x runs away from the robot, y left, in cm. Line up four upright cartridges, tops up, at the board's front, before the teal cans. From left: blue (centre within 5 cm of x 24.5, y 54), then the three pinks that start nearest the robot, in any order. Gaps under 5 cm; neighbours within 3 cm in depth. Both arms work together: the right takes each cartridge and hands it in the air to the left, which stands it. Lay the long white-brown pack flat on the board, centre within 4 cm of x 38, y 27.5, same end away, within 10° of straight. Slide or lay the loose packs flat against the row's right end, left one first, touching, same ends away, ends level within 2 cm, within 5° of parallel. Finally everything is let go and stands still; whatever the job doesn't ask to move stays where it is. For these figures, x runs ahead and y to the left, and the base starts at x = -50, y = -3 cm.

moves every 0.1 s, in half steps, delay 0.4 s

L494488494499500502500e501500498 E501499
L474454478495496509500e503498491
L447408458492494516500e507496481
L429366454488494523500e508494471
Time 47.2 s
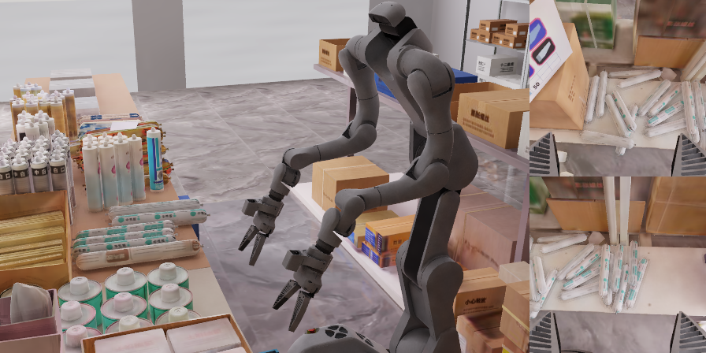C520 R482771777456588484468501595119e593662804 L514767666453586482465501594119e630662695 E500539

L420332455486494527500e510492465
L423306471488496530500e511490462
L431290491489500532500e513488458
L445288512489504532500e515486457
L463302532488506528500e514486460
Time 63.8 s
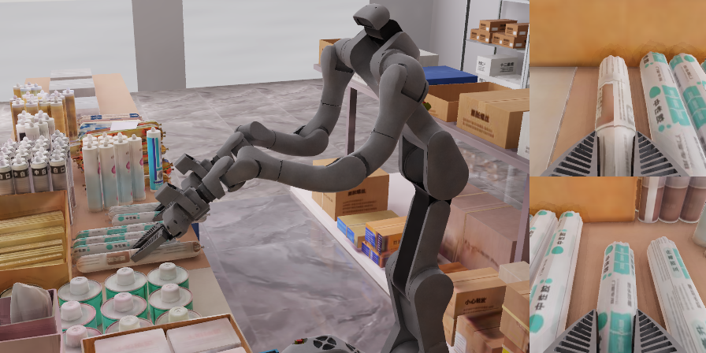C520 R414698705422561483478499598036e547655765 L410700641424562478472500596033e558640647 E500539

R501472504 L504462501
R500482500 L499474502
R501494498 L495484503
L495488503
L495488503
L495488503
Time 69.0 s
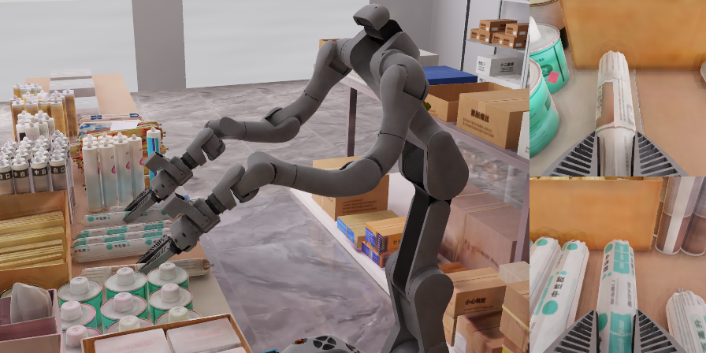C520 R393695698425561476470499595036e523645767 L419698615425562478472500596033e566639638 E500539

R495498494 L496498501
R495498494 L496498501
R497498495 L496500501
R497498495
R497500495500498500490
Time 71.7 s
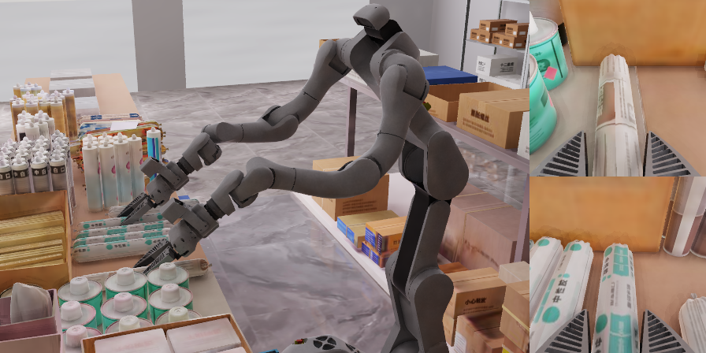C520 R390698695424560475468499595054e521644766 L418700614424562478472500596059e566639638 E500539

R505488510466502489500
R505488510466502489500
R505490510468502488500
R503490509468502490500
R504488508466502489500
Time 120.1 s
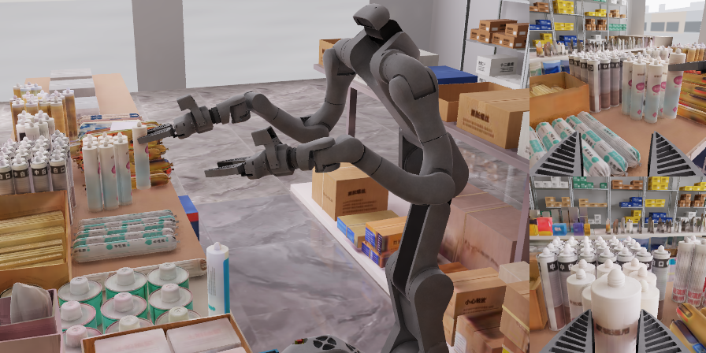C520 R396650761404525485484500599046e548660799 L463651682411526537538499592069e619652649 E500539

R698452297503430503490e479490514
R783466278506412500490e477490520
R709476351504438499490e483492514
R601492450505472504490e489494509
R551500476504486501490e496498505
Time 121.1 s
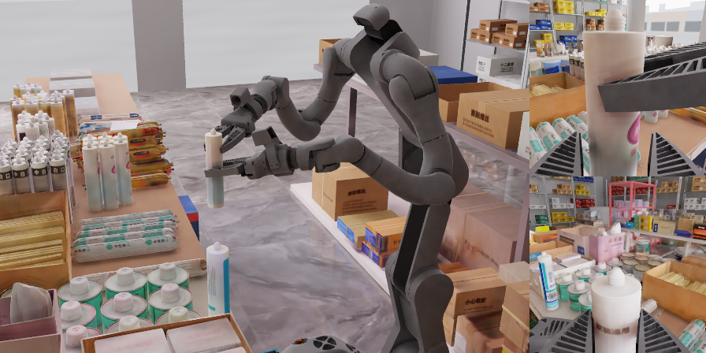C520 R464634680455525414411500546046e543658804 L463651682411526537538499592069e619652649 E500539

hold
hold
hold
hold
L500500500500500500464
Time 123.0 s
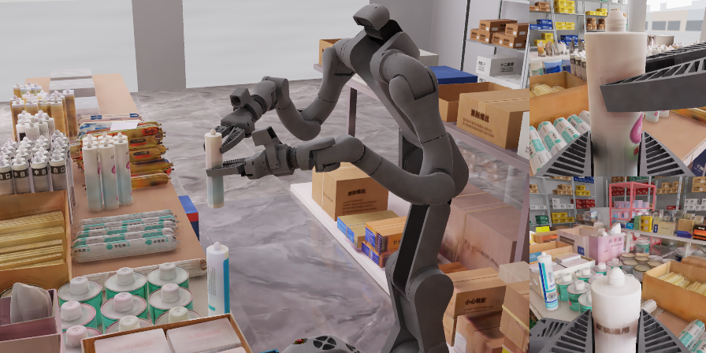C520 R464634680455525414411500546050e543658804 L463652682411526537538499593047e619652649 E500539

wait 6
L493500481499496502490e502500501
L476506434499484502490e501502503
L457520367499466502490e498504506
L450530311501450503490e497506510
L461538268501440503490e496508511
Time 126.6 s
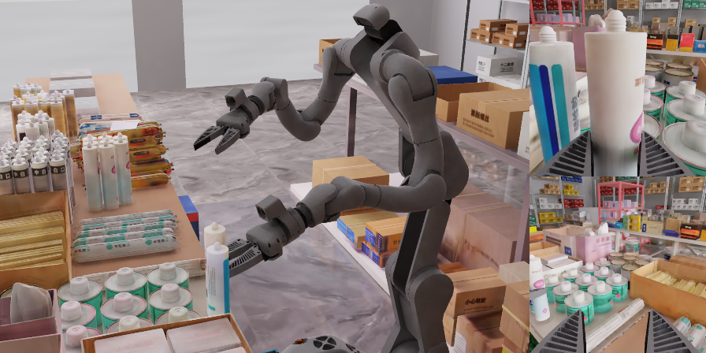C520 R451636685444524421418500558065e543658802 L471675573422526443440499580047e617656654 E500539

R362564690499574497500e520508469
R399568684501568496500e518506470
R435562664501558498500e516504476
R465550627501544498500e514504481
R486532577499526497500e510502488
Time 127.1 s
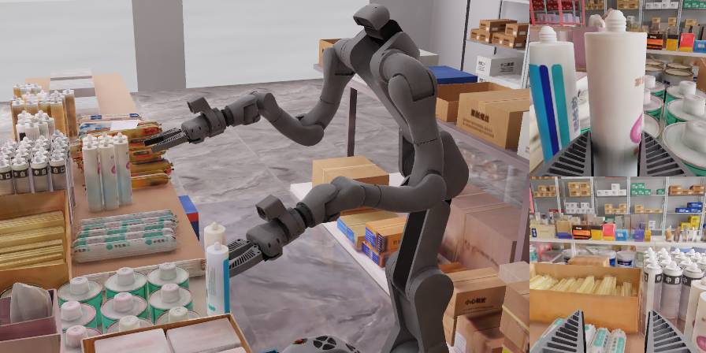C520 R405647725408523469468501595065e546660796 L471675573422526443440499580047e617656654 E500539

R496510534498512499500e506500495
R498500512
R501498504
R499496502
R499494502
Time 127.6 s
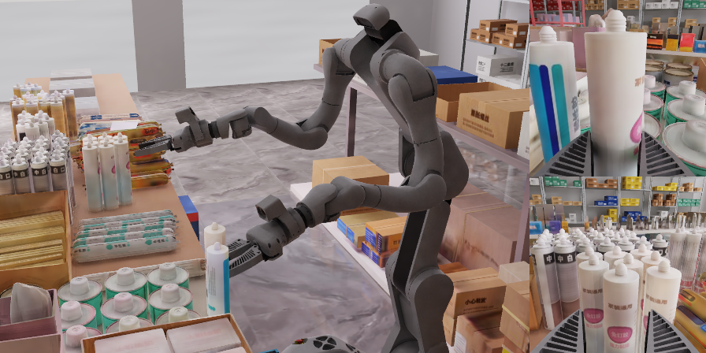C520 R396657752403525501500499600065e548661791 L471675573422526443440499580047e617656654 E500539

R501494503
R502496501
hold
hold
hold
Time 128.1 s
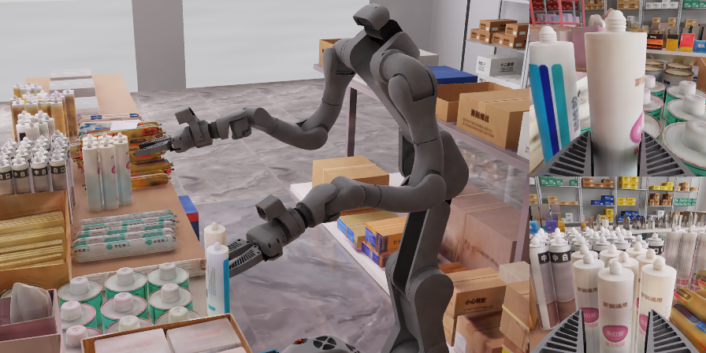C520 R396658753403525501501499600065e548661791 L471675573422526443440499580047e617656654 E500539

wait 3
R489502501500500500490 L496500499
R479504500500500500490 L493504496
R473502500500500500495 L491502495
R473498498 L488498498
R475496499499502502500 L488496498
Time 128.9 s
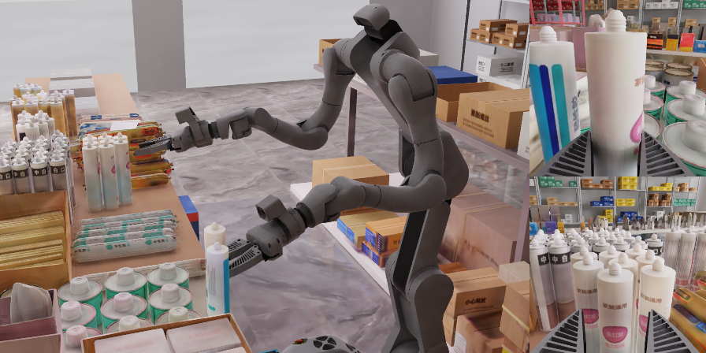C520 R396658753403525502502500600060e548661791 L471676573423527443440499580047e617656654 E500539

R478496497e489496480 L490496499
R482496497e493496481 L492496500
R484496499 L493496502
R483496501 L493496502
R482496503 L493498502
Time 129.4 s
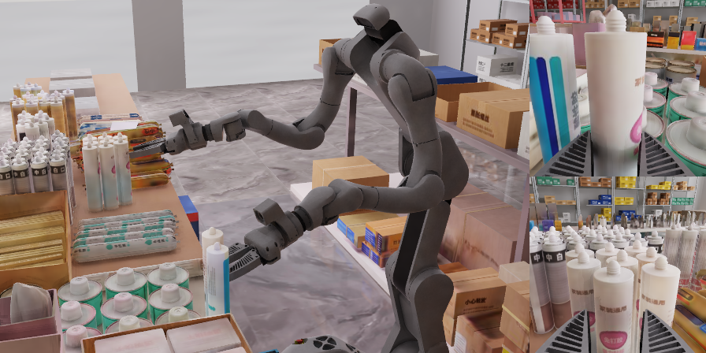C520 R390660753403525503502499600054e545660789 L470677571423527442440499580047e615656654 E500539

R484494504499502502500 L493498502
R484494504 L495496503
R487494500 L495496503
R488494498 L496496501
R489494496 L495498503
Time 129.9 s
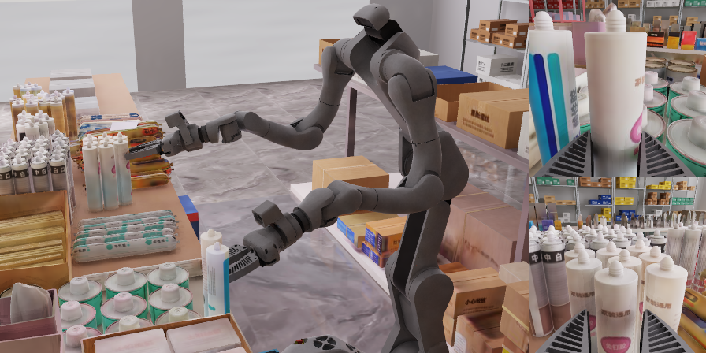C520 R387661753403525503503500600054e543659787 L469678571423527442440499580047e615656653 E500539

R490494497 L493496502
R492494498 L493496502
R492494498 L495496503
R490494497 L497498503
R490494497 L495498503
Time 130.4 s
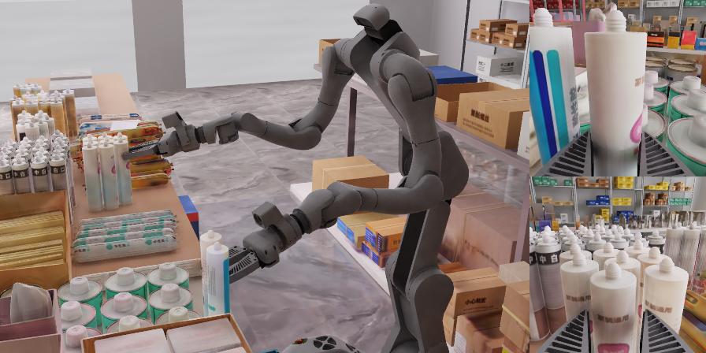C520 R385661753403525504504500600054e542659786 L469679571423527442440499580047e614656653 E500539

R492494498500502500500 L495498503
R492494498 L497500503
R492496500
R493496502 L500500500
R492494500 L500502500
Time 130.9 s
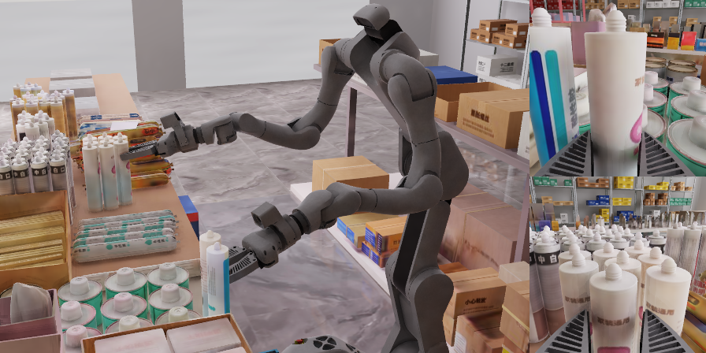C520 R384661753403525504504500600054e541658785 L468679571423526443440499580047e614656653 E500539

R492494500
R492494500 L500502500
R494494498
R494494498
R496494499
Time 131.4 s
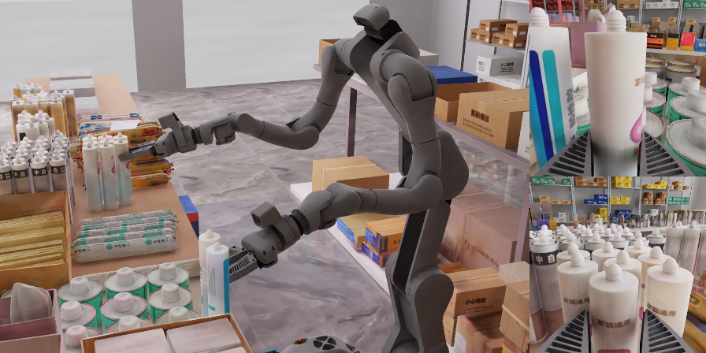C520 R382662753403526505505500600054e540658784 L468679571422526443440499580047e614656653 E500539

R496492499
R497492497
R497492497
R498496499
hold
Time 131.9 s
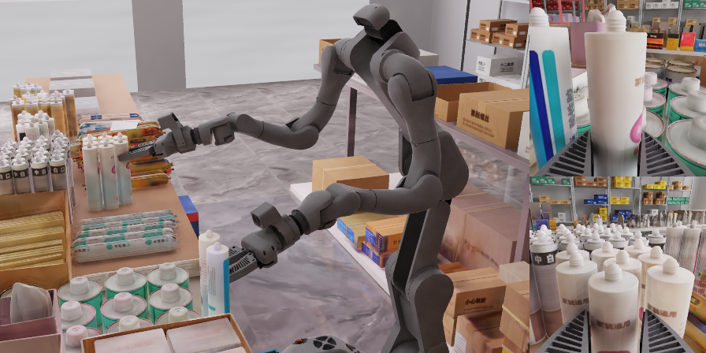C520 R382662753403526505505500600054e539658784 L468679571422526443440499580047e614656653 E500539

hold
hold
R500498500500500500480 L500502500500500500525
R500498500500500500480 L500502500500500500525
R502500501500500500490 L500498500500500500518
R502498501500500500490 L500494500
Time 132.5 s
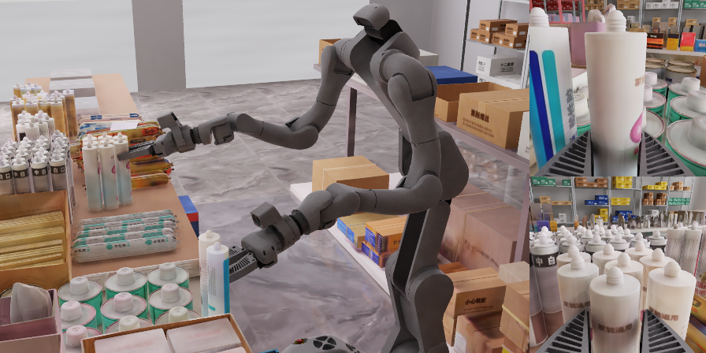C520 R382661753403525504504500600054e539658784 L468679571422526443440499580047e614656653 E500539

R502498501500500500490 L500494500
R502500501 L500494500
L500496500
R504492499 L508490507
R507486498 L515484513
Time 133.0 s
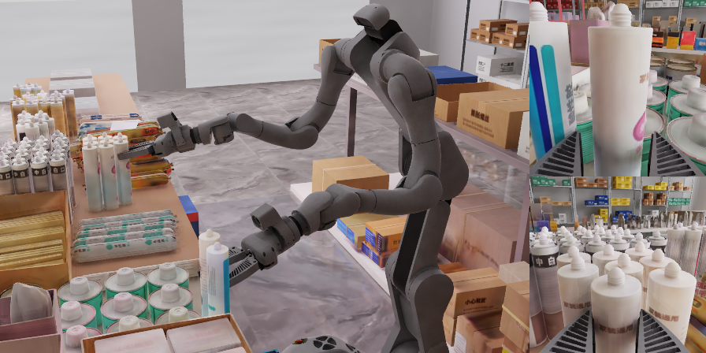C520 R381661753403525504504500600045e539657784 L468680571422526443440499580069e614656653 E500539

R511486497 L523486513
R511488497 L523486513
R511488497 L522488515
R509492499 L519490514
R509492499 L519490514
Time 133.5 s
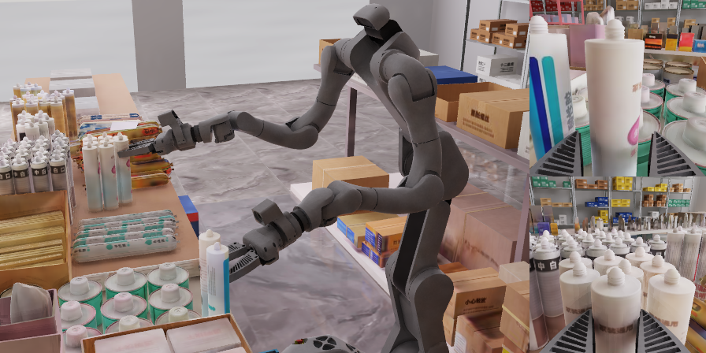C520 R382658752403524504504500600045e539657784 L470676573422526443441500581069e616656654 E500539

R511490499 L521488515
R511486497 L522486515
R511486497 L522486515
R511488497 L522486517
R509490499e507500483 L519490514
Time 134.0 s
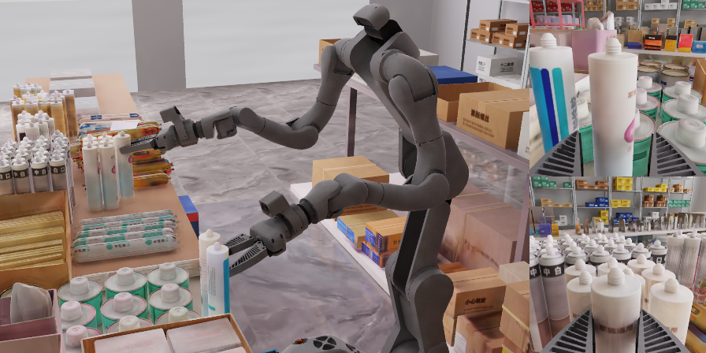C520 R384655751403525504504500600045e539657783 L474673577422526443441500581069e620656657 E500539

R504496501e507500485 L512498508
R504502499 L506502502
R504504501 L504502499
R501504503
R501504504
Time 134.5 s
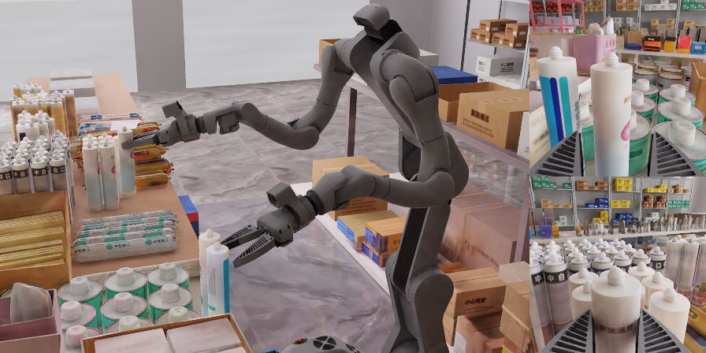C520 R386651750403525504504500600045e540657782 L478669580422526443441500581069e624655658 E500539

R501504504
R501504503
hold
hold
hold
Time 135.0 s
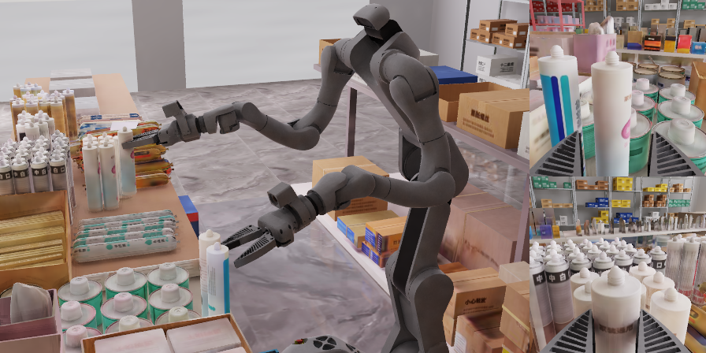C520 R386651750403525504504500600045e540657781 L478670580422526443441500580069e624655659 E500539

hold
L486492519499506502500e501500498
L450472574499524504500e497496491
L409450652498548506500e494494477
L397436719498568506500e489490467
L410432770497578503500e487486460
L446438795496582501500e486484458
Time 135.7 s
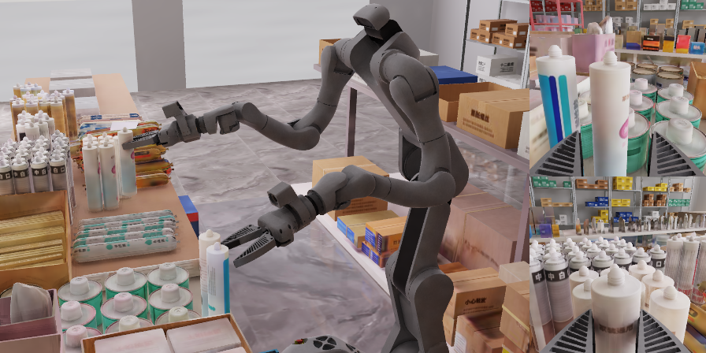C520 R386652750403525504504500600045e540657781 L474668586418525448446499584069e624655657 E500539

L489452792496582499500e485482460
L524466761497574497500e488484465
L540480701497556495500e490486472
L533490623499534497500e493490481
L516496551498514499500e498496493
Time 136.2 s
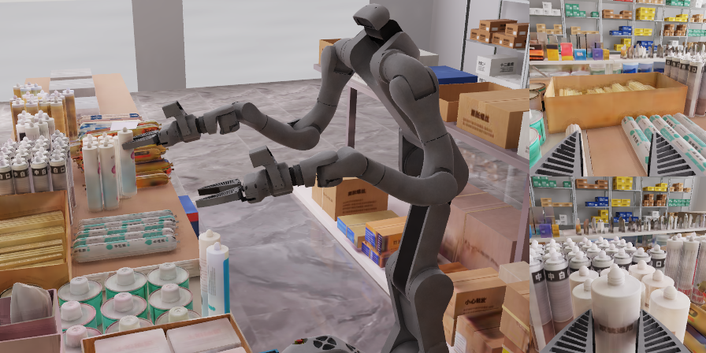C520 R386652750403525504504500600045e540657781 L457654654403523511511499599069e622652650 E500539

L504498514
L501498504
hold
hold
hold
